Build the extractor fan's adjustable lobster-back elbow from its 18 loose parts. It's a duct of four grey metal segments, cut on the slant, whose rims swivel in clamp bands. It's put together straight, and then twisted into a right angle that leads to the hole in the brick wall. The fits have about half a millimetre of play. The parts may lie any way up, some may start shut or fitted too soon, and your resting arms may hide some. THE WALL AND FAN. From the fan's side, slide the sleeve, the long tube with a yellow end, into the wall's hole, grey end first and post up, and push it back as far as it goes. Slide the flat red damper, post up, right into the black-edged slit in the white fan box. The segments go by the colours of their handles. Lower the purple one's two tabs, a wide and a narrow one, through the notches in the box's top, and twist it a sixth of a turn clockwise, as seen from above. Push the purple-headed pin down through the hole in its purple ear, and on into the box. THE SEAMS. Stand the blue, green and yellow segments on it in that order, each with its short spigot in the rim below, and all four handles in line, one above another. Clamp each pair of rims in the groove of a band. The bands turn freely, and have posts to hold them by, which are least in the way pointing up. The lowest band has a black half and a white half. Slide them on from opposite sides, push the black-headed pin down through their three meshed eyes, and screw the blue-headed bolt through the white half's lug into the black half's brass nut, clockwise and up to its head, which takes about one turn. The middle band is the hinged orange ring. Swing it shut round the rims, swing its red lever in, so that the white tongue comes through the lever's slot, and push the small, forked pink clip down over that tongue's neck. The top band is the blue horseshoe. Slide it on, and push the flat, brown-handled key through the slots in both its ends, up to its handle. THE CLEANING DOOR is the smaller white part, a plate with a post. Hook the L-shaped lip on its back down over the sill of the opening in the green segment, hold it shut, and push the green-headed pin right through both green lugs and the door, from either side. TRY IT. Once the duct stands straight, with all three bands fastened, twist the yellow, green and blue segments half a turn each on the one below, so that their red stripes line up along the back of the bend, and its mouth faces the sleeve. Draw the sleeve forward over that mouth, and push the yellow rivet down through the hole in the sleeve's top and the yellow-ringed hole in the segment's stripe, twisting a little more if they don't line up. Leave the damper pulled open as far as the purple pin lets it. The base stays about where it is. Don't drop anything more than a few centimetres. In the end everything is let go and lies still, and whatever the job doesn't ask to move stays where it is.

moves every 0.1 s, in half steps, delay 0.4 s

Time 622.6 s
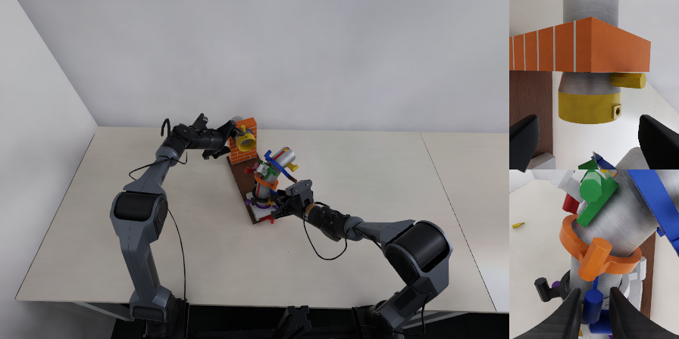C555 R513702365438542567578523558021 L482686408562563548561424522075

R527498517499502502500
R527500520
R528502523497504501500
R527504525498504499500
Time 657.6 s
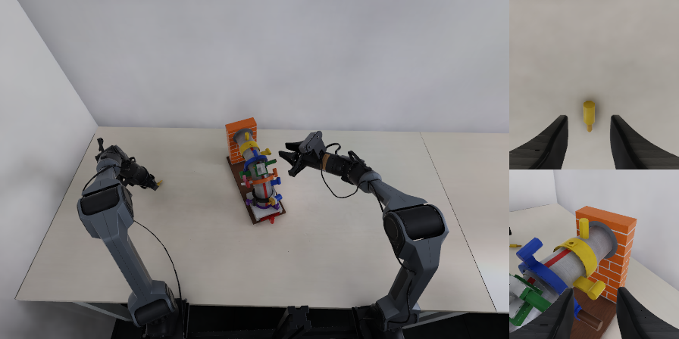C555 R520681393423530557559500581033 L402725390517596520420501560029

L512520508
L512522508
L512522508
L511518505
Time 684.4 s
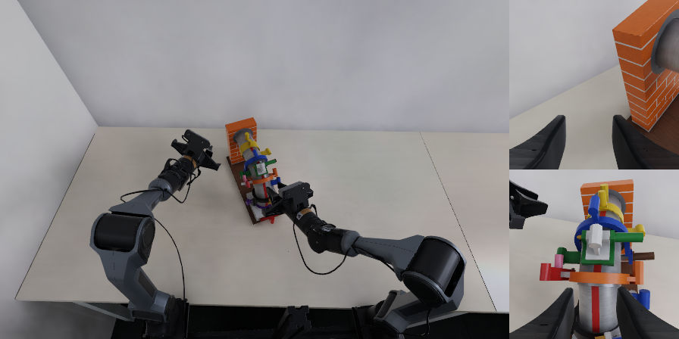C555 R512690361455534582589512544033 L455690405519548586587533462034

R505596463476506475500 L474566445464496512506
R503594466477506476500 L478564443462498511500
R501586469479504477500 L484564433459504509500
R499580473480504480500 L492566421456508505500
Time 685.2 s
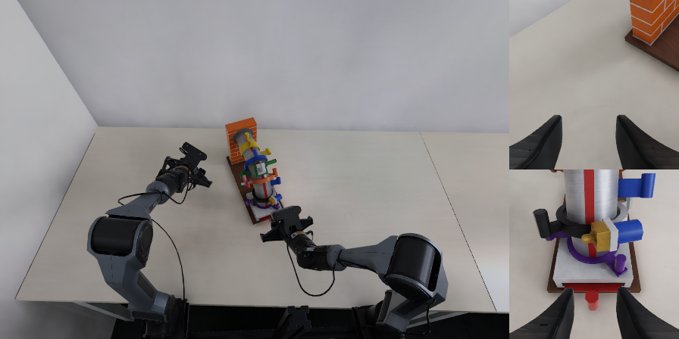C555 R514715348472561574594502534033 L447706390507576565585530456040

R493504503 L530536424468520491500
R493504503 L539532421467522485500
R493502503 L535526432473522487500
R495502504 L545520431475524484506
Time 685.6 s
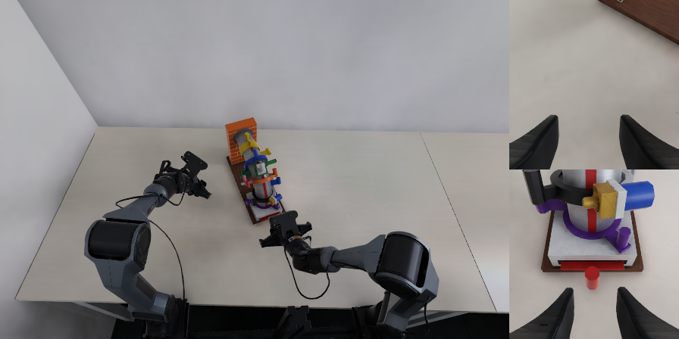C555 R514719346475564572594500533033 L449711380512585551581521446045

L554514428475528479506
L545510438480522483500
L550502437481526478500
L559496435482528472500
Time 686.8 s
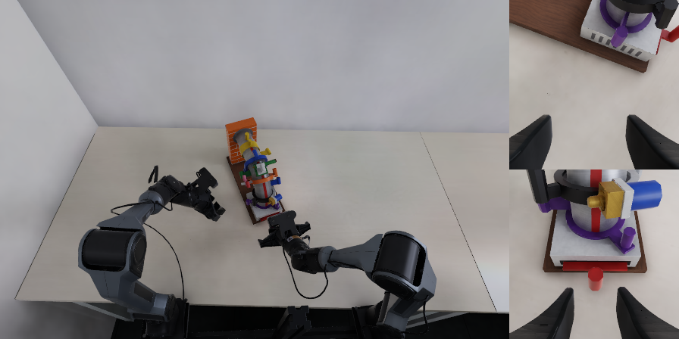C555 R514719347475564572594499534033 L470709358553582521557484419056

L530486469498514482500
L527486470496512483500
L525486473495512485500
L524488475497512486500
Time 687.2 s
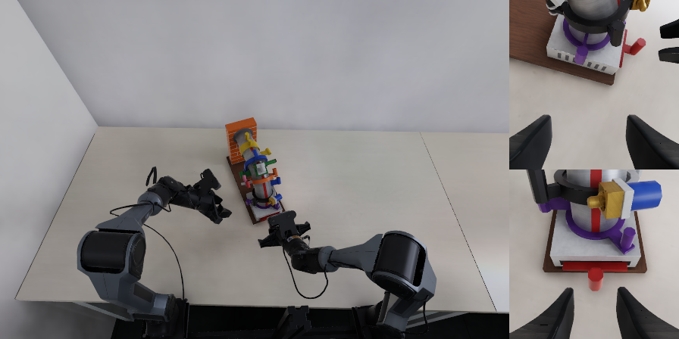C555 R514719347475564572594499534033 L475706355563576517549479415056

L521488475497512486500
L521488475497510486500
L521490475497510486500
L517492478496510488500
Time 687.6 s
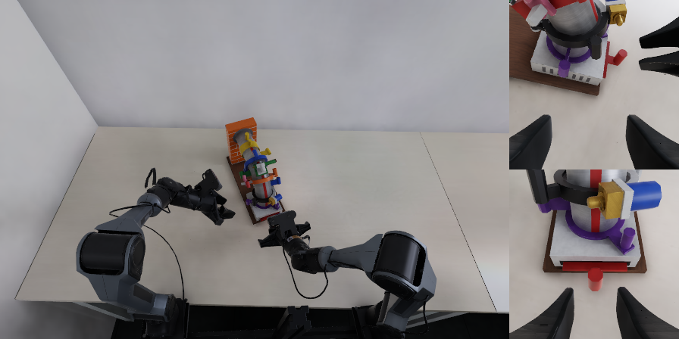C555 R514719347475564572594499534033 L478704354567573516545478413056

L513496480495508492500
L510500480494506494500
L509500482494506494500
L508502484494506494500
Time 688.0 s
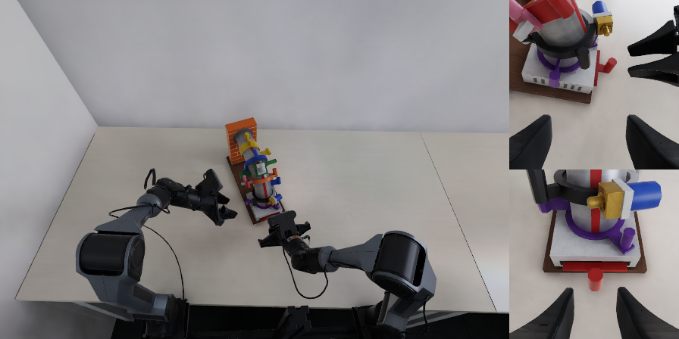C555 R514719347475564572594499534033 L480702353571569515541477412056

L509502482494506494500
L505502484495504497500
L504504491
L500502496
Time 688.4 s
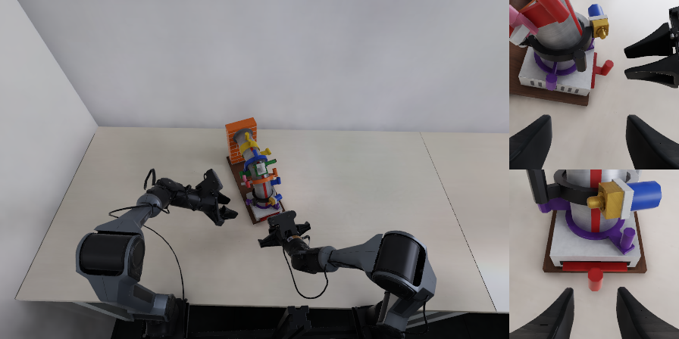C555 R514719347475564572594499534033 L480701352572568514540476411056

hold
hold
hold
hold
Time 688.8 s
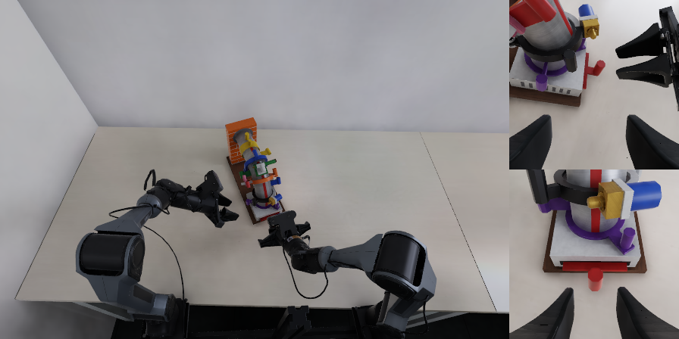C555 R514719347475564572594499534033 L481701351573567512538474411056

R497508512500500500494
R493516522500500500494
R491518528
R495516526
R497514519
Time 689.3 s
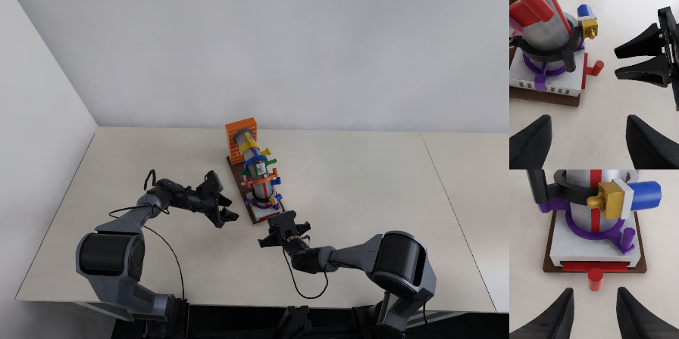C555 R513719347474564572594499534031 L481701350573567511538474411056

R497514515
R497514515
R497514515
R497512515
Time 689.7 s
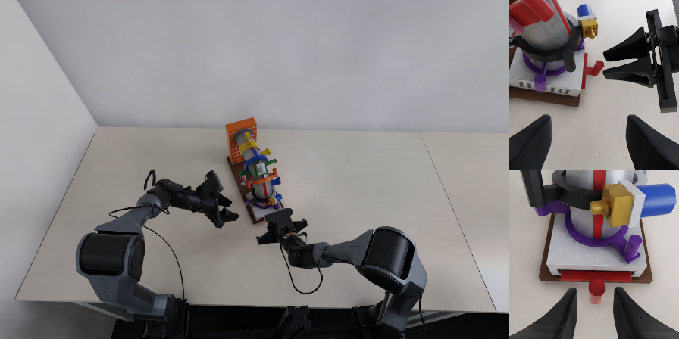C555 R512722351474564573594498535028 L481701350573567511538474411056

R498512511
R500508507
R501506503
R502504501
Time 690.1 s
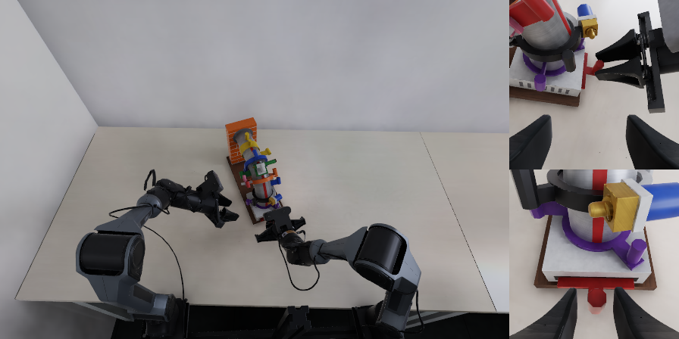C555 R511724353474564573594498535028 L481701350573567511538474411056

hold
hold
hold
hold
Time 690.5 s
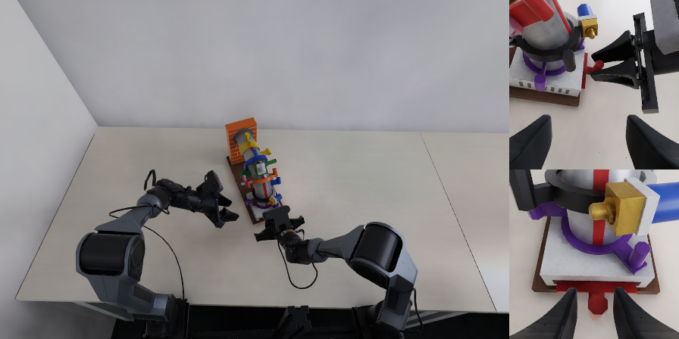C555 R511725354475564573594498534028 L481701350573567511538474411056

R502502501497502501479
R502500501497500501479
R500500500499500502492
R500500500499500502494
R500500500500500500494
R501500498500500500494
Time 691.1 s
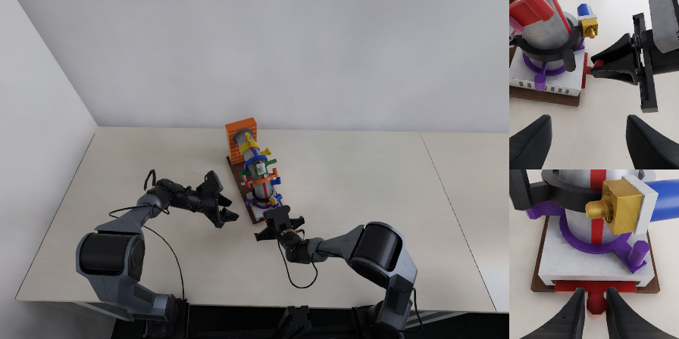C555 R511725354475564572594499534014 L481701350573567511538474411056

hold
hold
hold
hold
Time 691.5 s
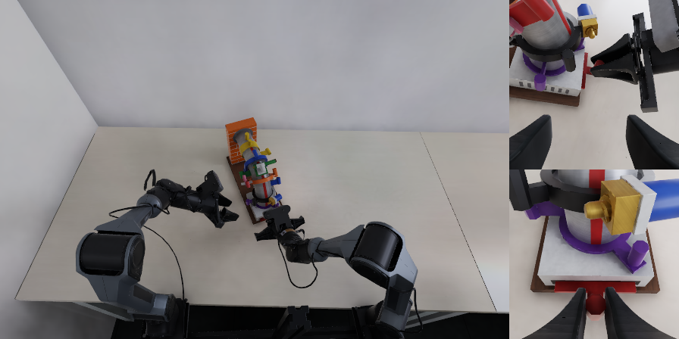C555 R511725354474564572594499534014 L481701350573567511538474411056

R502500494
R503500488
R505500484
R508500481
R510500478
R509500479
R509500479
R510500478
R509500479
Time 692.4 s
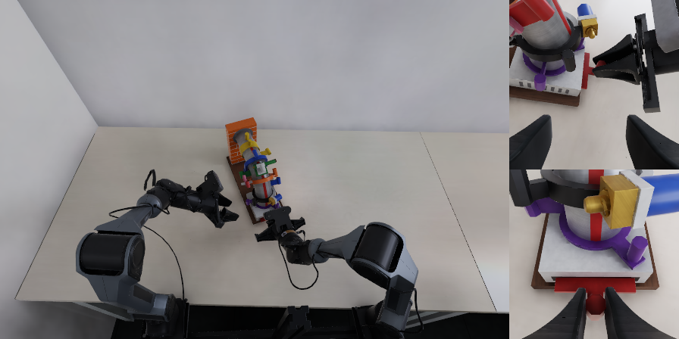C555 R512725352474564572594500534014 L481701350573567511538474411056

R509500479
R510500478500502500490
R509500479
R510500478500504500490
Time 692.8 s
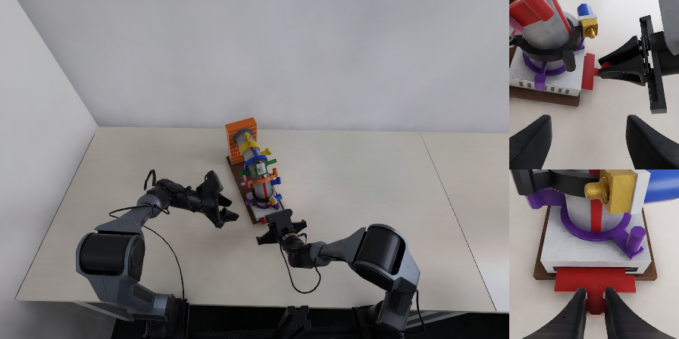C555 R512725351474564572594500534014 L481701350573567511538474411056

R510500478
R509500479
R510500478
R511500476
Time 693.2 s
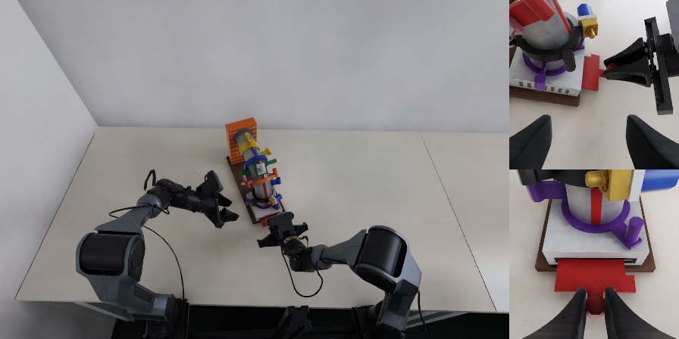C555 R513725348475564573594500533014 L481701350573567511538474411056

R511502476
R511502476
R511502476
R511502479
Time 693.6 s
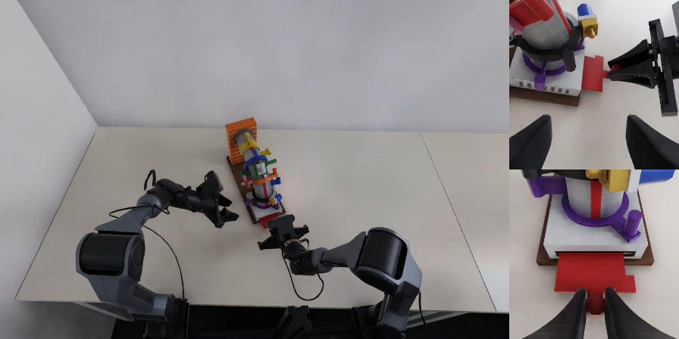C555 R514725346475564573594499533014 L481701350573567511538474411056

R508502484
R508502488
R507502490
R505502492
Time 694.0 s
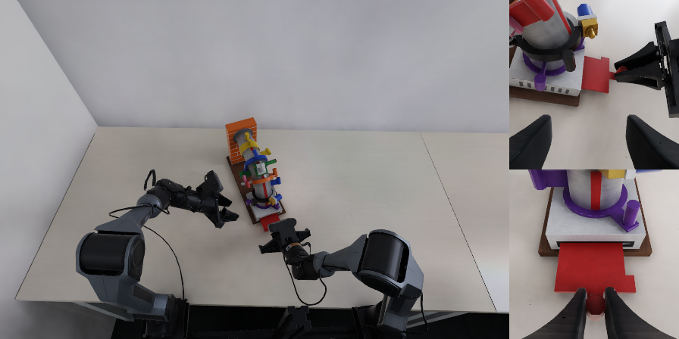C555 R514725344475563573595500533014 L481701350573567511538474411056

R505502492
R506502494
R505500496
R504500498
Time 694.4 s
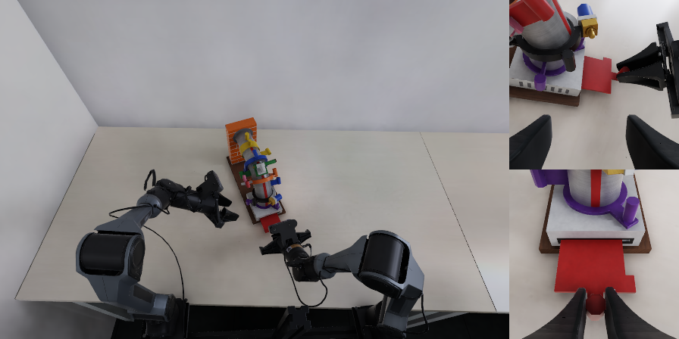C555 R515725343475563573595500533014 L481701350573567511538474411056

hold
hold
hold
R502502497
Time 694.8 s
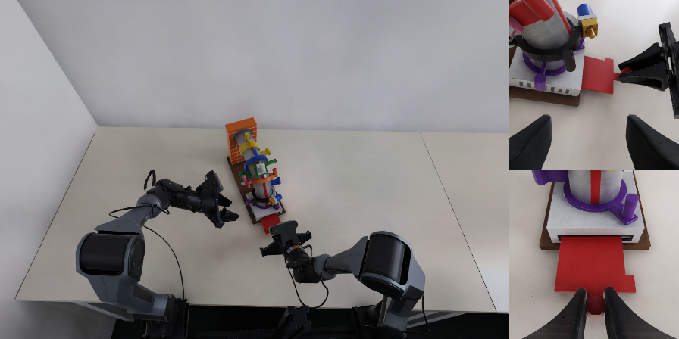C555 R515725342475564573595500533014 L481701350573567511538474411056

R504502493
R505502492
R504502491
R504502493
R503502495
R503502495
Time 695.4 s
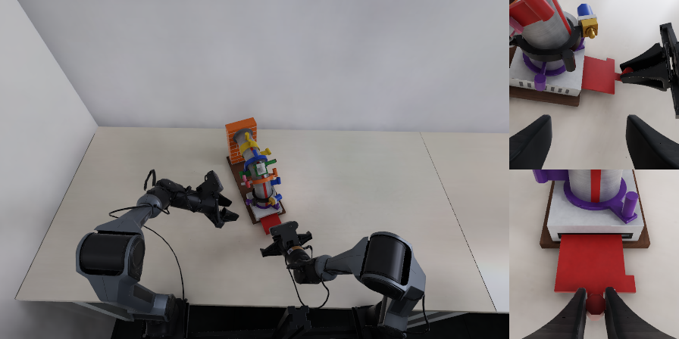C555 R515725341475564573594500533014 L481701350573567511538474411056

R500500500
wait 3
R502498501500498500490
R501498503
R501498503497498501526
R499498502498498499526
R499498502500498500519
R498498503
R500496504
R497496505
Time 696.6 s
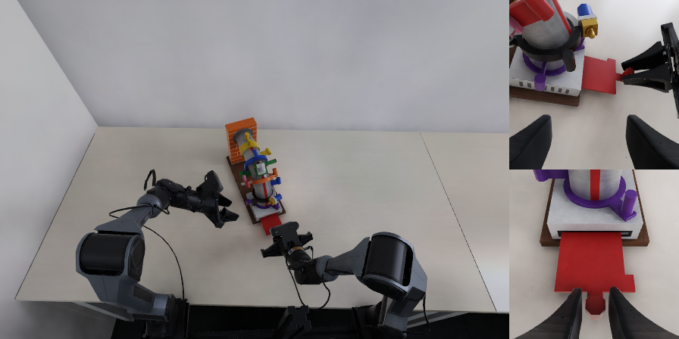C555 R516725341475565572594500533036 L481701350573567511538474411056

R497496505
R497496505
R498496503
R499496502
hold
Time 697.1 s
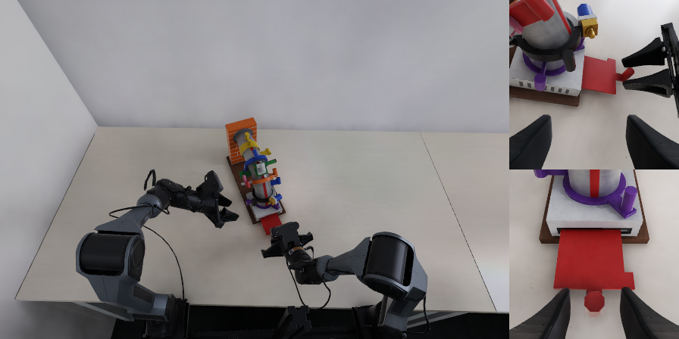C555 R516726341475565572594500534039 L481701350573567511538474411056

hold
hold
R504468500 L491488513502492494500
R510440499502498501500 L481476526506484487500
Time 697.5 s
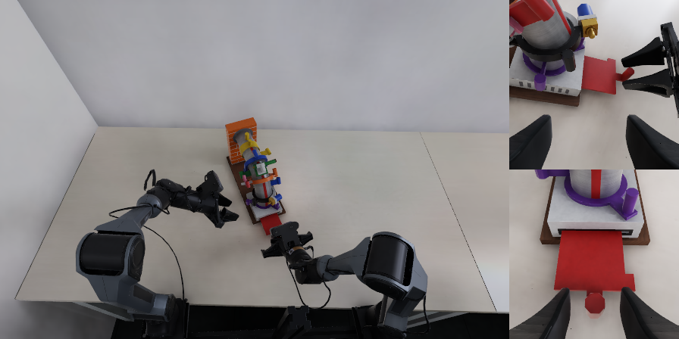C555 R516725341474564572594499534039 L481701350573567511538474411056

R511448498 L484478525506486487500
R525458509503484502505 L483466530506484483500
R536458521510472507505 L478456534509482479500
R528472516507474504500 L484464525508486484500
R525470516510470507506 L483458530509484482500
R531466522512464508505 L479454536510480480500
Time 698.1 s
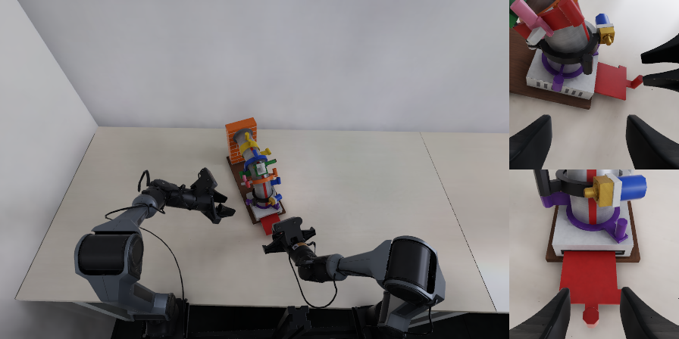C555 R517715343472561574594501535041 L478699355575564519544473414056

R535460527515462510507 L477448540511478479500
R523472515510468507505 L484460528510486485500
R526472515510466507500 L486462525510488485500
R518480509507476504500 L492470516509492489500
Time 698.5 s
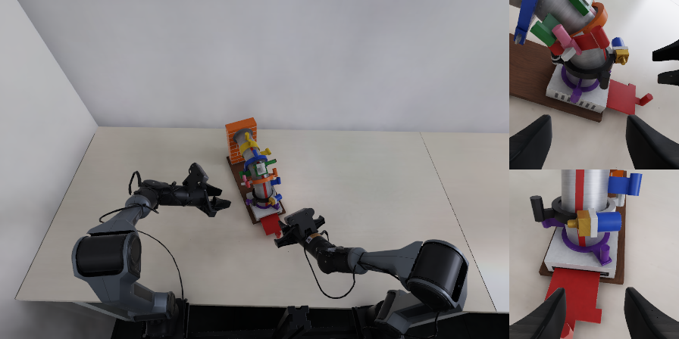C555 R524709348458554573587502549047 L473694360578556529551471419056

R522474514507474507505 L498476511507496493500
R521472516510474507505 L502482504508498495500
R522468521511476509500 L503484502507500497500
R511474517508480505500 L504486500
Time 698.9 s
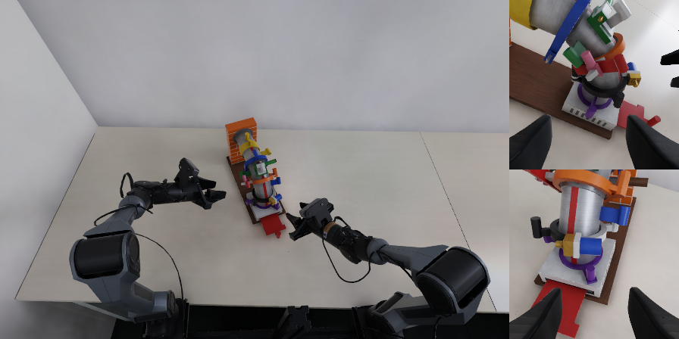C555 R529703352443547568577502563051 L470690365578550537556469423056

R509480515506484506505 L503486499
R510486514504486505505 L503490499
R512488515504488505500 L503494499
R509490515505490503500
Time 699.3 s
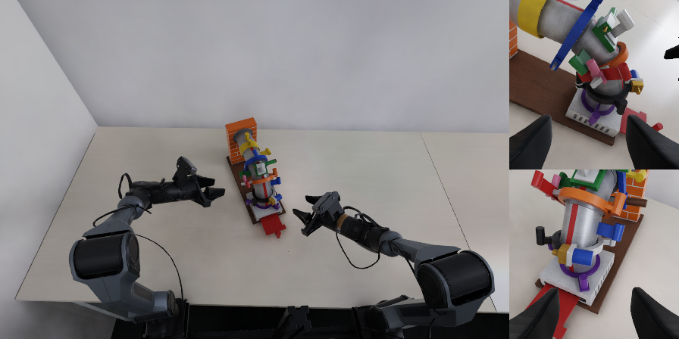C555 R533699354433541562568501573056 L470689365578548539557470423056

R509490515503490502500
R509490515503492502500
R509490515502492504500
R507494512502494504500
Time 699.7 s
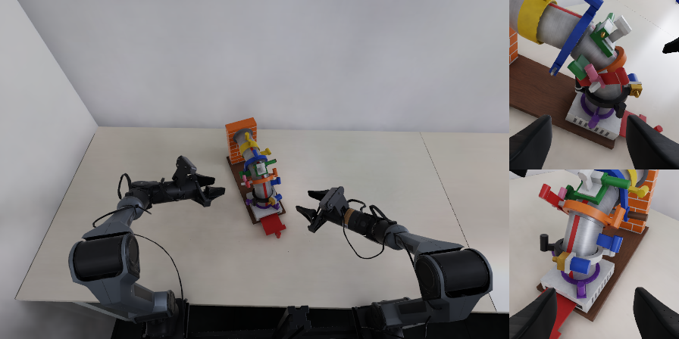C555 R535696356428537558563501578060 L470688365579547540556471423056

R503496509
R502500508
R502502508
R502502508
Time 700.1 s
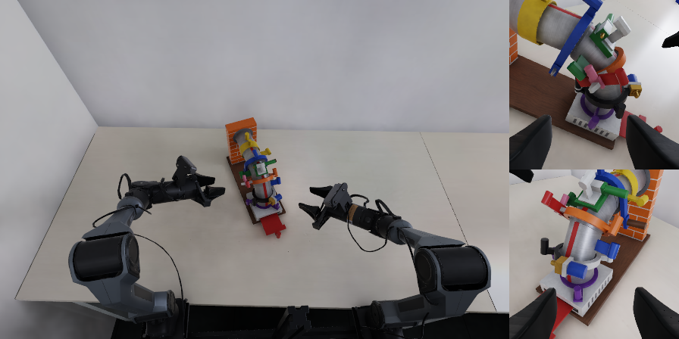C555 R536694357424535555559500581060 L470688365579547540556471423056

R502502508
R500500507
R500500504
hold
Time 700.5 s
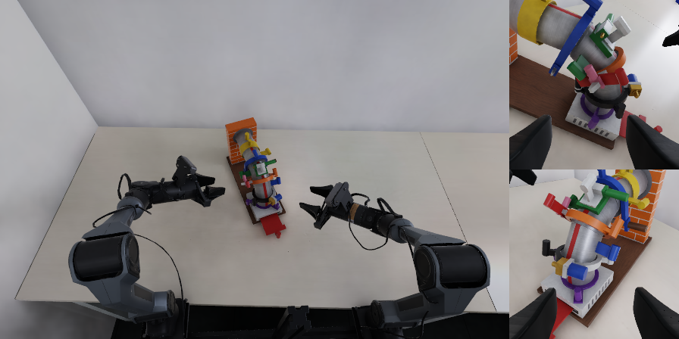C555 R536694357424534555558500581060 L470688365579547540556471423056

hold
hold
hold
hold
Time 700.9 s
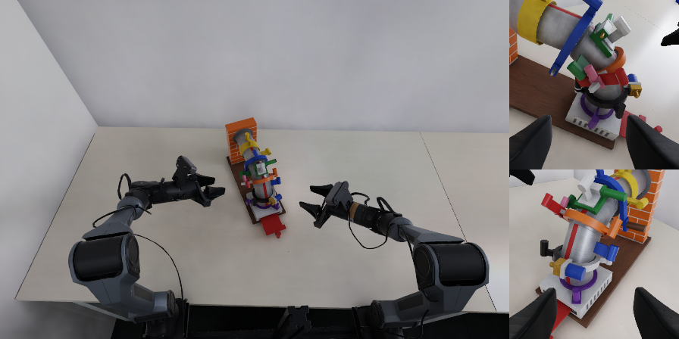C555 R536694358424534555558500581060 L470688365579547540556471423056

hold
hold
hold
hold
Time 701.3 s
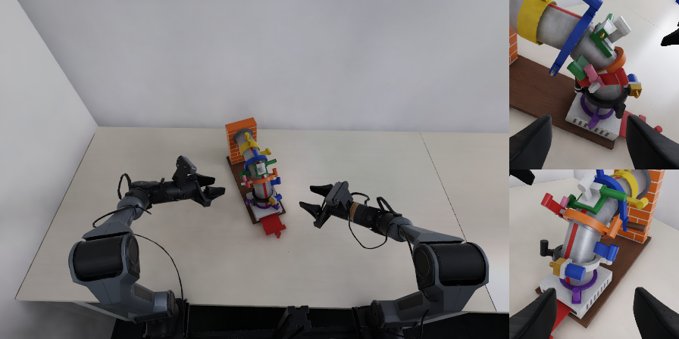C555 R536694358424534555558500581060 L470688365579547540556471423056

hold
hold
hold
hold
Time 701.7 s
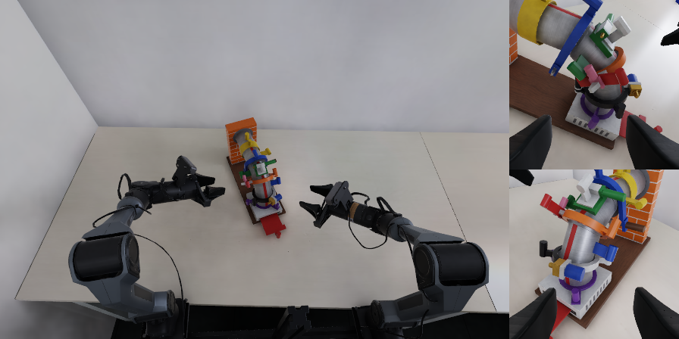C555 R536694358424534555559500581060 L470688365579547540556471423056

done
